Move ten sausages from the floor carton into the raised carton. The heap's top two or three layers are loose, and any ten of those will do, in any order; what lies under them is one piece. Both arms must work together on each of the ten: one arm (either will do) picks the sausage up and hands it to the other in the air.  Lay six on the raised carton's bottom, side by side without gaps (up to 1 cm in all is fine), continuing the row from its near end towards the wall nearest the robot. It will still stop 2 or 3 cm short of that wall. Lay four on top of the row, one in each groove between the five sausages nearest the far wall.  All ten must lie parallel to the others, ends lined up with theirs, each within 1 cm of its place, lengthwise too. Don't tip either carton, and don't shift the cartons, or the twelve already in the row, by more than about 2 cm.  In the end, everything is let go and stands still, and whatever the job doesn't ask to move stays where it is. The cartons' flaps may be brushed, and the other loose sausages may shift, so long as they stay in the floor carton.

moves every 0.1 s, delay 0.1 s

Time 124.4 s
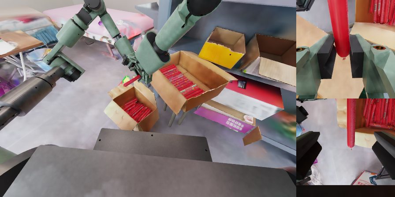C552 R481575344456579542556561445060e577463285 L487592367550581468440558555015e390563357 E505552

L503485499498500498500
L501496500
hold
hold
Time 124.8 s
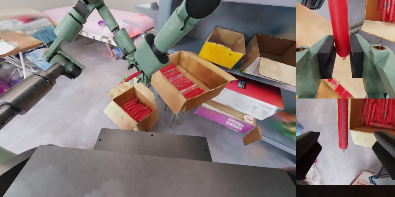C552 R480575344455579542557561445060e576463285 L489586366552578466443562553015e392561357 E505552

hold
hold
R496505504498498502471
R491510509496497504471
R488516512496497504480
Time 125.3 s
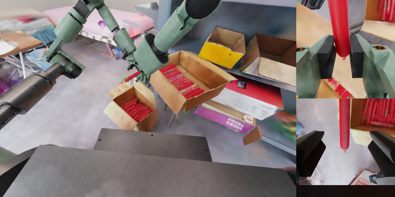C552 R479576345453579540557562445042e577464288 L489586366552578466442562553015e392561357 E505552

R485520513496497503500
R488518509
R492514506
R496507502500500500470
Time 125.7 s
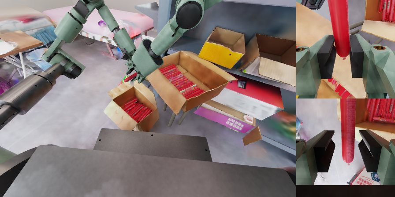C552 R474582350449579535556561444029e577471299 L489586366552578466442562553015e392561357 E505552

R499503500500500500470
R500501500500500500480
R500500500500500500486
R500500500500500500486
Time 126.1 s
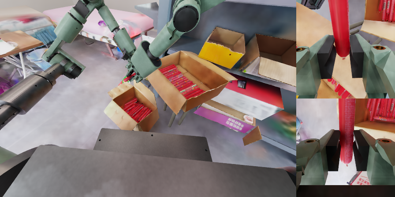C552 R474583350449579535556561444014e576472299 L489586366552578466442562553015e392560357 E505552

R500500500500500500486
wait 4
L499499500500500500540
L498498501500500500540
L494492504500500500540
L491486506500500500532
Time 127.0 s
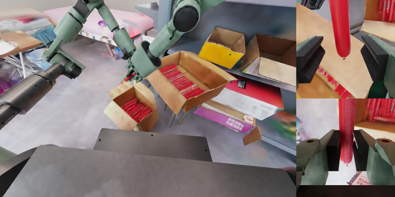C552 R474583350449579535556561444014e576472299 L488586366552578466442562554050e392559357 E505552

R508492499 L485477510500500500519
R515484497 L480470513500500500510
R527482506499504497490 L484475511
R536484514498508495490 L489482508e503492501
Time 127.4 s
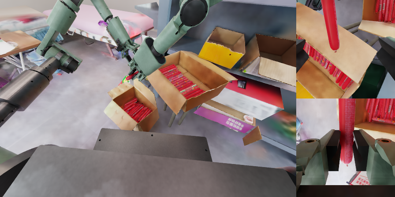C552 R478580350451579536556560443014e580470299 L482576370552578466442562554075e391553358 E505552

R542494527496512493490 L495491504e504499500
R545504537495514491490 L499498501
R549505537496514492490
R551501534496512493490e510501504
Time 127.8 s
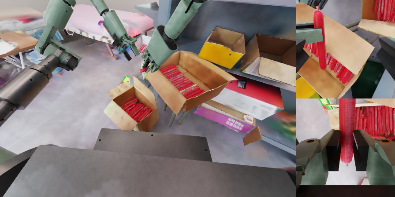C552 R496578361466586538552551431013e586469299 L480572372552578466442562553075e391551358 E505552

R551501532496511493490
R550503530497511494490
R538516522497509495490
R527529515497508495490
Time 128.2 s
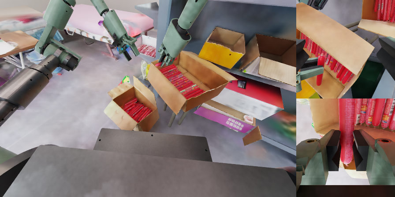C552 R517579375481590539544543421013e589470301 L480572372552578466442562553075e391551358 E505552

R513531506498506496490
R504527502499503497490
R500515500
R500504500 Le503505500
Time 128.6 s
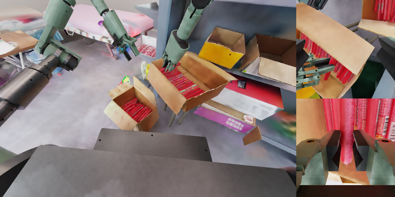C552 R522590377488592537540538417013e585474305 L480572372552578466442562553075e391551358 E505552

Le503505500
hold
hold
hold
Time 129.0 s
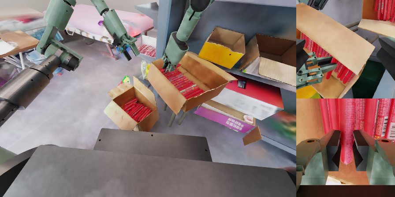C552 R522591377488592537540538417013e585474306 L480572372552578466443562554075e392552358 E505552

hold
R500508502
R500516504
R501519504499501501490
R501519505
R500515504
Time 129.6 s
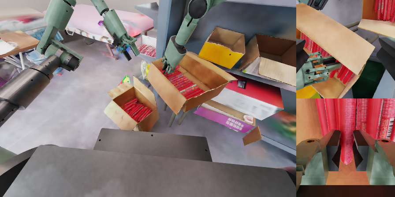C552 R522596379488592537539538417013e584476308 L480572372552578466443562554075e392552358 E505552

R500511502
R500505501
hold
R500500500500500500514
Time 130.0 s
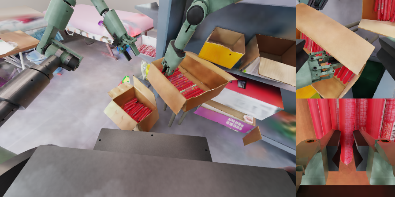C552 R522600379488592536539538416013e583479310 L480572372552578466443562554075e392552358 E505552

R500500500500500500511
R500500500500500500509
hold
hold
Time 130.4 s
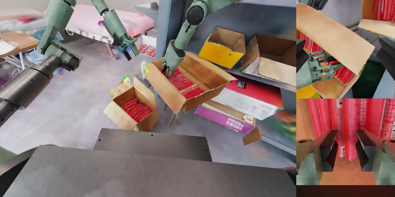C552 R522600379488592536539538416022e583478310 L480572372552578466443562554075e392552358 E505552

hold
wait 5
R500491498
R501482496
R508467498497500496514
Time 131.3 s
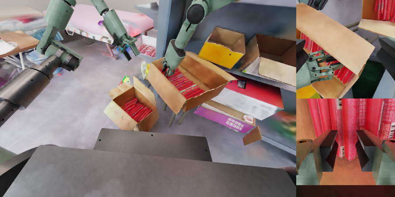C552 R523598379488592536539538416022e584478309 L480572372552578466443562554075e392552358 E505552

R515457500494501493514
R525458508489502489538
R533463514485503484530
R526475512487503487532
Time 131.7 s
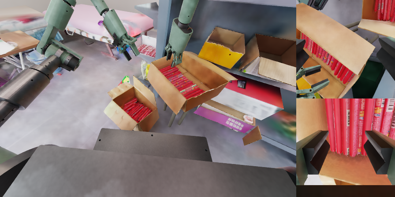C552 R531580382501597525543522412050e584478309 L480572372552578466443562554075e392552358 E505552

R517486506491502491516
R509495502496501496509
Re501506505
Re503504503
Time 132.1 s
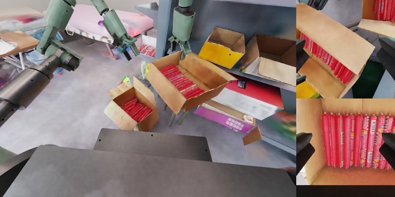C552 R537575384512598515543508410073e577485314 L480572372552578466443562554075e392552358 E505552

hold
hold
hold
hold
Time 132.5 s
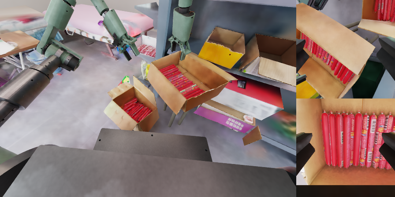C552 R537575384512598515543508410073e578486315 L480572372552578466443562554075e392552358 E505552

hold
hold
hold
hold
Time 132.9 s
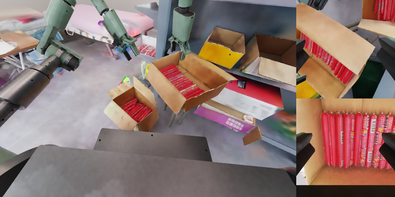C552 R537575384512598515543508410073e578486315 L480572372552578466443562554075e392552358 E505552

hold
hold
hold
hold
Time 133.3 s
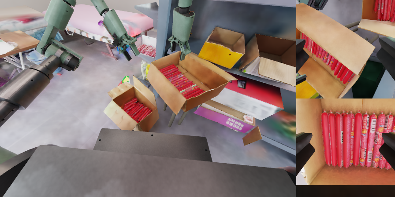C552 R537575384512598515543508410073e578486315 L480572372552578466443562554075e392552358 E505552

hold
hold
hold
hold
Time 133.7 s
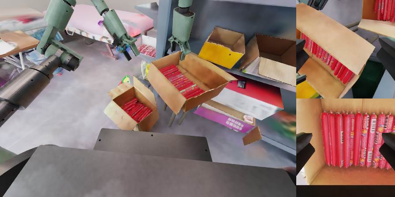C552 R537575384512598515543508410073e578486315 L480572372552578466443562554075e392552358 E505552

done
